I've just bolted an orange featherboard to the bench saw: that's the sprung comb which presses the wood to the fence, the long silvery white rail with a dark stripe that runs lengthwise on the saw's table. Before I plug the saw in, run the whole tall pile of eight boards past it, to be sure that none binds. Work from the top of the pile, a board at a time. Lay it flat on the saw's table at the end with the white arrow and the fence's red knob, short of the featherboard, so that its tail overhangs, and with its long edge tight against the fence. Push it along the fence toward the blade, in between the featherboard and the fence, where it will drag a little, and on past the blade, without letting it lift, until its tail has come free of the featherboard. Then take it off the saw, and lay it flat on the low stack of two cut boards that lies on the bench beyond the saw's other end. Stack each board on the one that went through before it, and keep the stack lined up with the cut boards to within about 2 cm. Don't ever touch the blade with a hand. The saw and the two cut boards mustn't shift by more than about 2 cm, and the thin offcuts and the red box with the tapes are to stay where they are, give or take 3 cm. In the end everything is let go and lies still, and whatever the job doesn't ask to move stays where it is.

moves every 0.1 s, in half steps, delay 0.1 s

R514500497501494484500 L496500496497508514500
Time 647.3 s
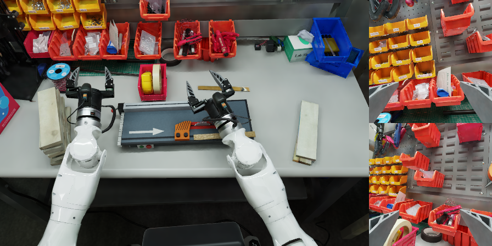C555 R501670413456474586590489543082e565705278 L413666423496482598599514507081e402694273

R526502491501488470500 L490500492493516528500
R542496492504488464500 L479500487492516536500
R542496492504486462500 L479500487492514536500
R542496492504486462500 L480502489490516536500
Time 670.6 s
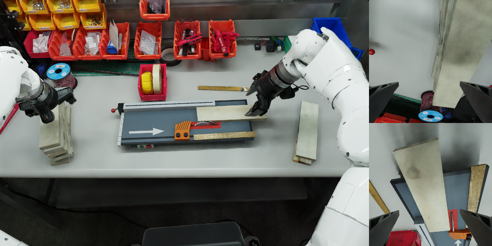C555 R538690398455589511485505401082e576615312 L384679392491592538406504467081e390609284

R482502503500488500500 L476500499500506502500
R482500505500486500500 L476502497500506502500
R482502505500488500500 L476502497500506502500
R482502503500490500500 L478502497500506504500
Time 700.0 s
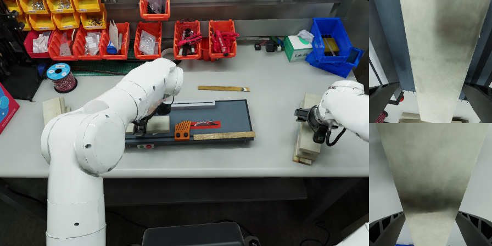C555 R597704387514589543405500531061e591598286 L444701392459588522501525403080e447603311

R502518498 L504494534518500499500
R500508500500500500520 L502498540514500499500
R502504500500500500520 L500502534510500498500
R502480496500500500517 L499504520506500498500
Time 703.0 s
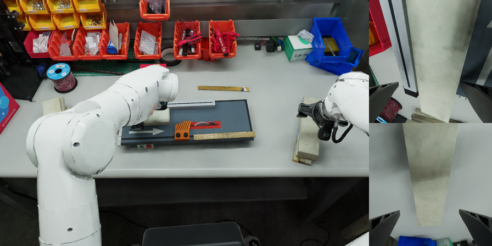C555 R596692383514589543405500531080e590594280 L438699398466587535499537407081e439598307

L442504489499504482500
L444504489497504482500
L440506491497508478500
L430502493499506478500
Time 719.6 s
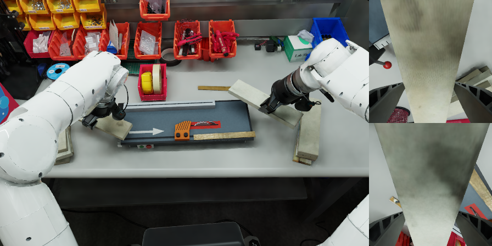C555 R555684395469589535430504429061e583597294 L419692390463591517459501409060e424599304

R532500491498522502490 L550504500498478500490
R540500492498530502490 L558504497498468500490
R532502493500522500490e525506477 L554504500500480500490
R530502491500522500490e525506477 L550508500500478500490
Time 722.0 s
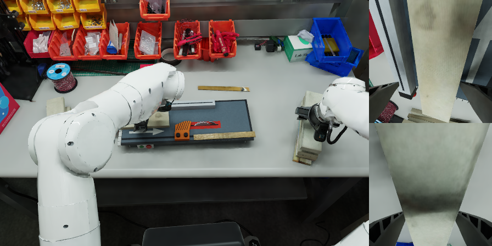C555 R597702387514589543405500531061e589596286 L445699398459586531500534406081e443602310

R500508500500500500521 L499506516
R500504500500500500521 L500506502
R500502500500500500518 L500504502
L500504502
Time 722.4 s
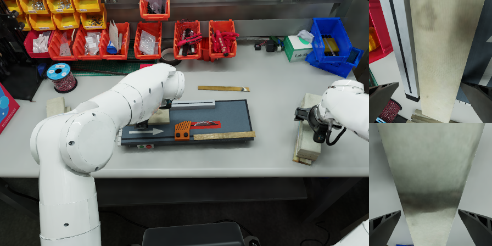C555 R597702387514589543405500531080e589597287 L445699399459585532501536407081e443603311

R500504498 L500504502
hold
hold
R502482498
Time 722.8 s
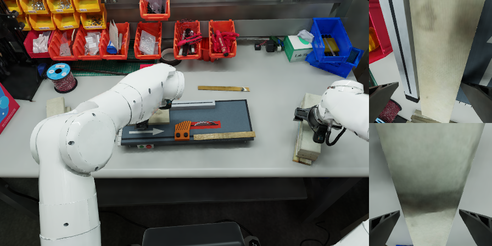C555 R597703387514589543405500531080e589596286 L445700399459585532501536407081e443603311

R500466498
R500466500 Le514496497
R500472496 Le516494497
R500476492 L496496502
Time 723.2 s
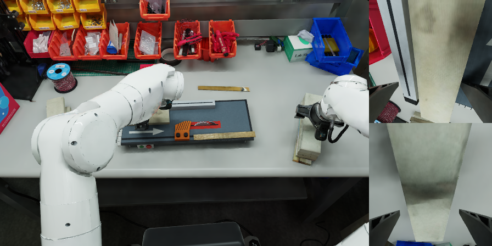C555 R597697386514589543405500531080e589595284 L445701399460586532501536407081e444603311

R498478492 L496494502
R498482492 L498496502
R498484492 L498496502
R498484494 L498498502
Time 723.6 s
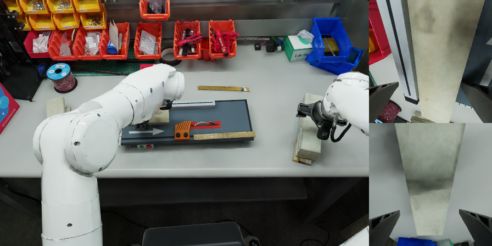C555 R596694385514589543405500531080e589593282 L445700399459586532501536407081e445603311

R498484494
R498488494 Le514496497
R500492496 Le514496497
hold
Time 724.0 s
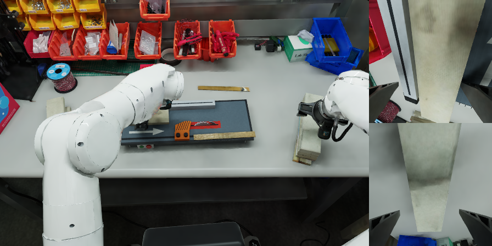C555 R596692384514589543405500531080e588592280 L445700399459585532501536407081e446602310

hold
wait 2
L489498487500502498500
L477496475500502496500
L453500478499504486500
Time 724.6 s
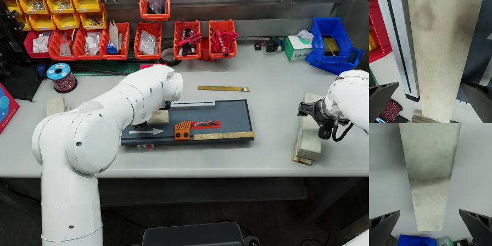C555 R596691384514589543405500531080e588592280 L442699399460585534500537407081e442600309

L441506483497506478500
L440506489497504480500
L442506489497504482500
L438508489497506478500
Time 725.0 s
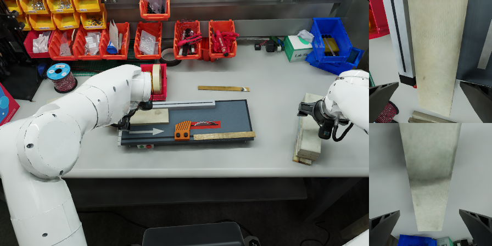C555 R596691384514589543405500531080e588592280 L431699398474590536499537407081e427597304

L430506491497506478500
L430506491497506478500
L432506491497506476500
L434506493499504478500
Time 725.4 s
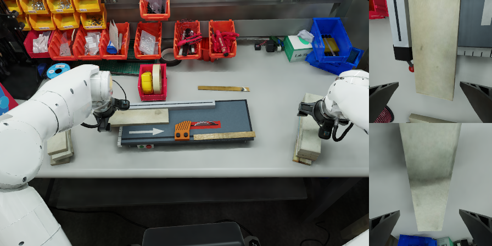C555 R596691384514589543405500531080e588592280 L417699397490593536499536407081e414598299

L448506510499502484500
L461508526499502486500
L488510537498502492500e497540530
L510512541
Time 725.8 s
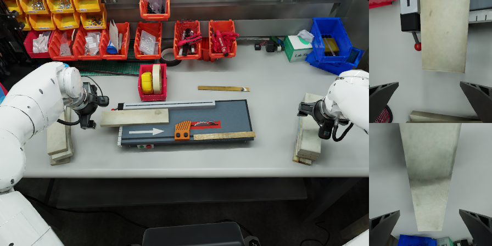C555 R596691384514589543405500531080e588592280 L408699402498593537500537407081e409603299

L549510526
L564510507
L572508497
L572508495
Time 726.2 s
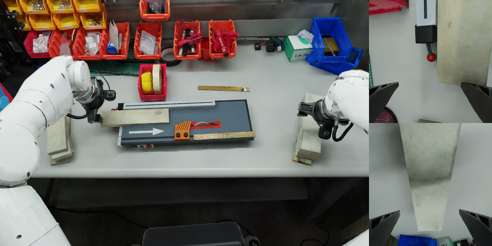C555 R596691384514589543405500531080e588592280 L417699407498593537501537407081e412605303

L580508496
L584506496
L566506495496502496500e512504509
L570508493496502494500e510508510
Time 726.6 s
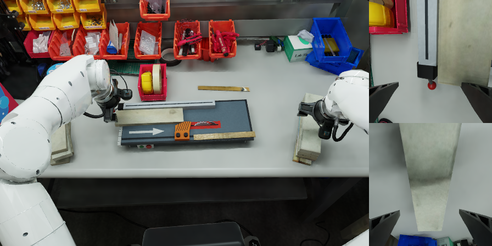C555 R596691384514589543405500531080e588592280 L428699407497593537500537407081e417604305

L588510494498504492500
L580512492496504494500
L579512490496504494500
L582510492496502494500
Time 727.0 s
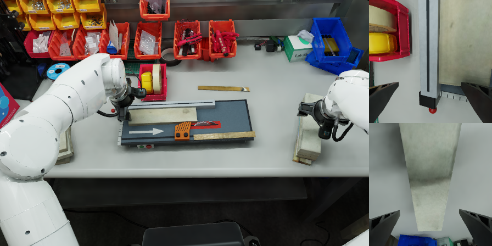C555 R596691384514589543405500531080e588592280 L441699408500593537501537407081e420605307

L578510492496504494500
L578510492496504494500
L580510492496502494500
L578510492496504494500
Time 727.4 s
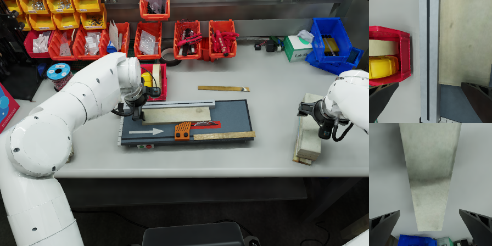C555 R596691384514589543405500531080e588592280 L454699408502593537501537407081e425605309

L578510492498504496500
L580510492498502496500
L579510490496502494500e521516515
L577510490496502494500e521520515
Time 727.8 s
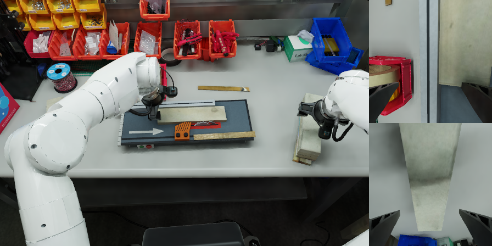C555 R596691384514589543405500531080e588592280 L468699408504593537501537407081e432607312

L585510490496504494500
L579510490496504494500
L577510490496502494500
L580510492496502494500
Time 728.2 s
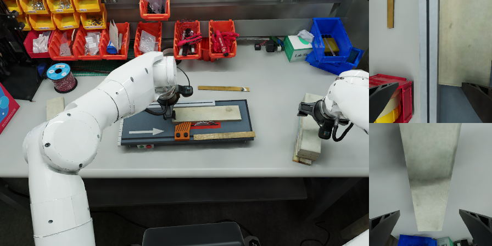C555 R596691384514589543405500531080e588592280 L481699408506593537501537407081e438610314

L579508490496504496500
L575510489496504496500
L581510490496502494500
L569510487496502494500
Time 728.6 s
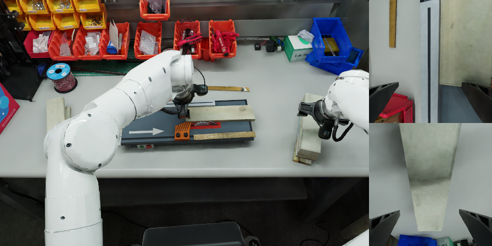C555 R596691384514589543405500531080e588592280 L493699408508593537501537407081e444612316

L549510488496502496500
L530508491
L511498488
L491486488
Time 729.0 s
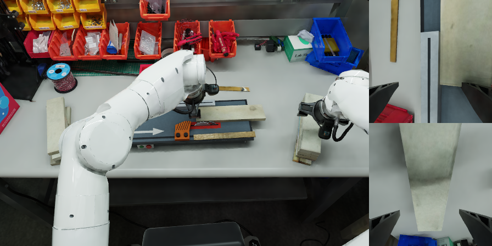C555 R596691384514589543405500531080e588592280 L498698408509593537501537407081e447612316

L480456493e474480493
L482434493e480474489
L498456494
L504486496
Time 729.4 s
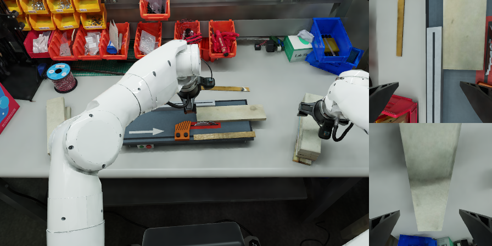C555 R596691384514589543405500531080e588592280 L494688408509593537501537407081e445610315

L506508492
L506508492
L506508490
L504508492
L502506496
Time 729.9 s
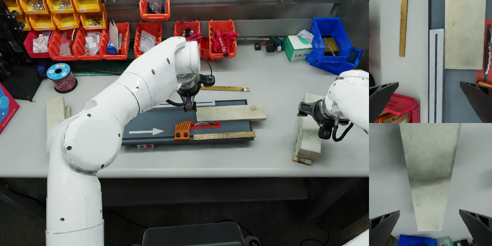C555 R596691384514589543405500531080e588592280 L495689407510593536501536407081e445609314

hold
hold
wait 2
R482500505502484500500 L480500497500506502500
R463500510502470500500 L460500494500512506500
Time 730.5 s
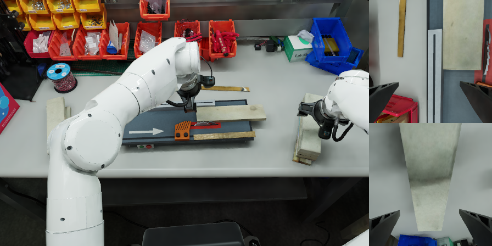C555 R595691384513589544404501527080e589592280 L495690406510593535499535406081e443608314

R455500510500466502500 L434496495502516510500
R455498510500468500500 L426496495501518512500
R470498509502478500500 L442496495502512508500
R470500509502478502500 L442496493502512508500
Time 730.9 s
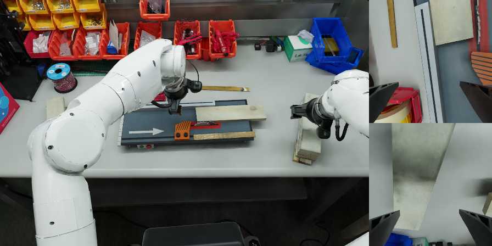C555 R587691386504589546400502506080e590594280 L482690405508594534486535407081e437605312

R464500508500472502500 L434496493502518510500
R470498509500478502500 L438496495500514508500
R471498511500478500500 L440498493500514508500
R465500510502472500500 L432498493502516510500
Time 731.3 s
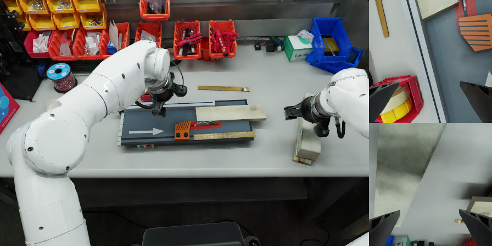C555 R581691387496589545401502487080e591595280 L471690403506594534472534410081e430603309

R472500509502478502500 L438496495502512508500
R472500507500478502500 L440496495502514508500e459500486
R465498510500472500500 L432496493501518512500e455500484
R472500509500478500500 L446498492500512506500
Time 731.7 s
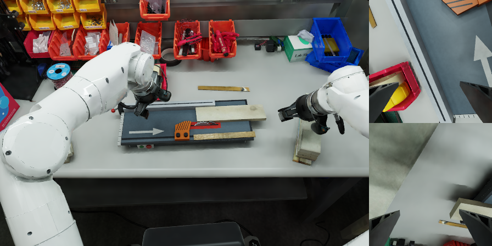C555 R574691389486589544406502467080e592597283 L456690402503594534458532415081e422602306

R472498509502478500500 L446498494502514506500
R465498510502472500500 L432498493502518510500
R470498509500478500500 L440496493502512508500
R472500509500478498500 L442496493502512508500
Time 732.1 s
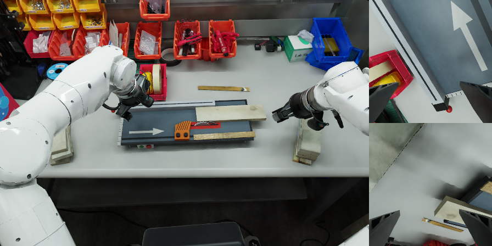C555 R568691390479589541413502451080e590597286 L445690400501594534447529420081e416601303

R465500510502472498500 L434496493502518510500
R472500509500476500500 L440498495502514508500
R472500509500476500500 L442498495502512508500
R467498513502472500500 L434498493502516510500
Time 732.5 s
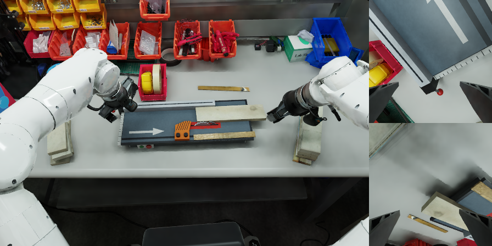C555 R562690392473589538422503438080e588598290 L435691399499594534437526427081e411601300

R472500509500478500500 L442496493500514508500
R474500509500478498500 L442496493500514508500e467510482
R466500508500472498500 L432496495502516510500e461512480
R472500509500476500500 L444500493502512506500
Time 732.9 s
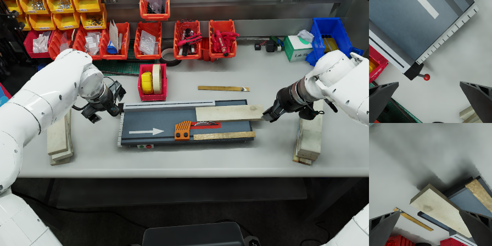C555 R556690393467589532435503424080e585599295 L421690398496594534427521435081e406602297

R472502509500476500500 L446500494502514506500
R467502511502472498500 L436498493502518508500
R472500509502478498500 L442498493502512508500
R472500507500478500500 L442498495502512508500
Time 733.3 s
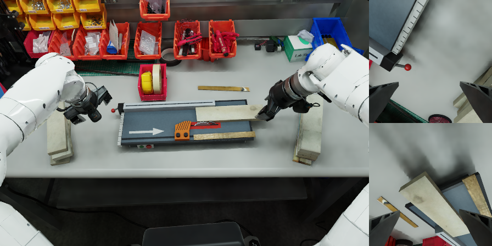C555 R550690395462589527449504414080e581601300 L410691396494593535419516443081e400604293

R468500509500472500500 L436498495502518508500
R472502509500476498500 L440498493502512506500
R472504509500476498500 L442496493502512508500
R468502509500472498500 L434496495502518510500
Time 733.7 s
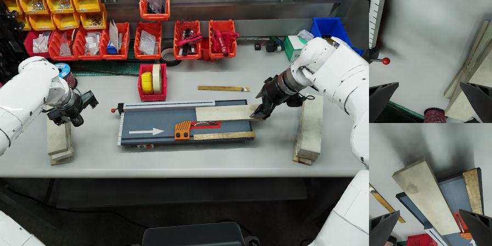C555 R544690396458589519466504406080e576604306 L399691395492593536412511454081e396605290

R474502509500478500500 L442498495502512506500
R474502509500478500500 L446500494502510506500
R474504509500476498500 L448498496502514508500
R474504509502480498500 L448498494502512506500
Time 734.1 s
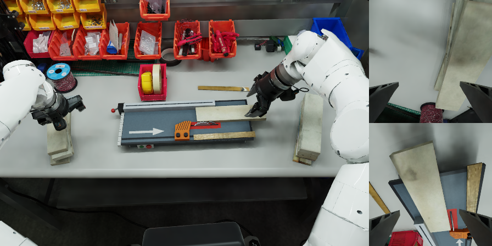C555 R538690397456589512483504402080e571608311 L387691394490592538407505464081e393607287

R482502505502486500500 L464498496500508502500
R486502503500488500500 L472498497500506502500
R486502503500488500500 L476498499502506504500
R486502503500488500500 L478502499
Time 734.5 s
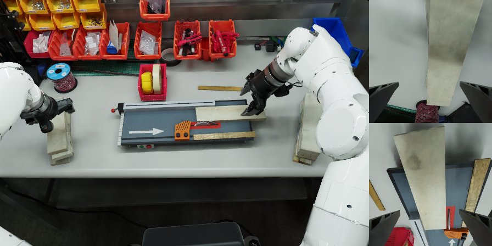C555 R534690398455589508492505400080e567612315 L380691393489592538405502469081e391609286

R490502504500490498500 L484500499500504500500
R490502504500492498500 L484500499500504502500
R490502502500492500500 L484500499502504502500
R490500502500492500500 L484500497
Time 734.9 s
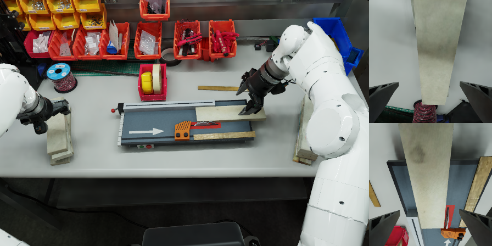C555 R532690398455589505499505400080e565615317 L377691393489592539404500472081e390610285

R490500504500492500500 L486500497500504500500e508486500
R492500502 L490498500e514480503
L488494499
L494496502
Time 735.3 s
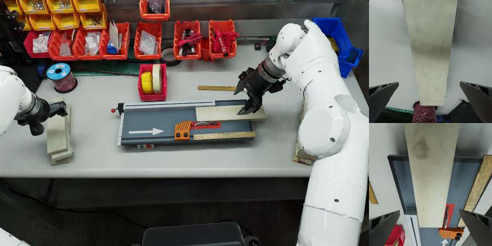C555 R531690399455589504502505400080e563617319 L375692392490592538403500474081e391609285

L500496504
L500496502
hold
hold
hold
